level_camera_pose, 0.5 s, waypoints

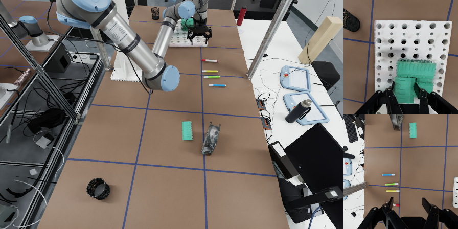R 187 671 1037, 11 99 2, -99 11 6, 87. L 142 858 1803, -6 99 -11, 100 6 4, 60. Camera 1004, 1 82 58, 100 -1 0
R547668509511599502401511506087 L536715701494599489600506504060

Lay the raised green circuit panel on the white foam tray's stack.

R554701471510600501401510504087 L536715701494599489600506504026
